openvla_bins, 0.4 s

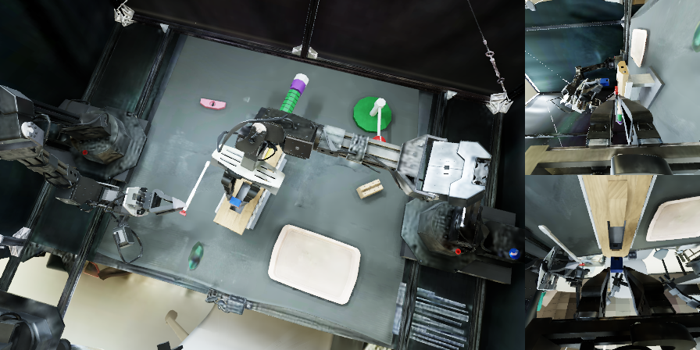R -57 53 752, -26 66 71, 90 44 -8, 23. L -188 72 801, 99 16 -4, 0 24 97, 4. Camera 936, 0 -25 -97

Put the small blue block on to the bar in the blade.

128 129 136 128 128 128 0 128 128 128 128 128 128 0
